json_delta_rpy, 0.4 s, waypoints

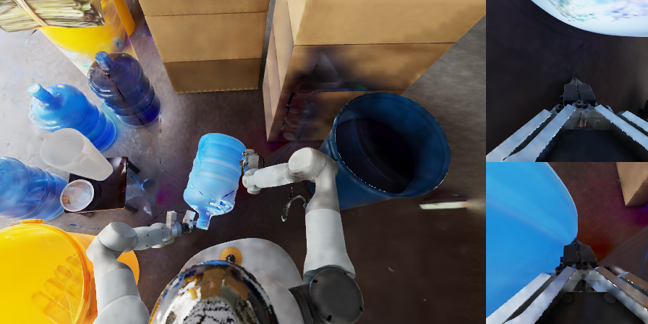R 598 -178 149, 67 -4 -74, -18 -98 -12, 0. L 310 91 17, 8 -73 -68, -40 -65 65, 0. Camera 141 -37 1352, 33 -9 -94, -22 -98 2

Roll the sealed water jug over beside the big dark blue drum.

{"right": {"position": {"x": 4.9, "y": 4.3, "z": 2.0}, "rotation": {"roll": 0.5, "pitch": -0.1, "yaw": 0.4}}, "left": {"position": {"x": -1.2, "y": 0.4, "z": -0.6}, "rotation": {"roll": 3.3, "pitch": -0.5, "yaw": 0.9}}}
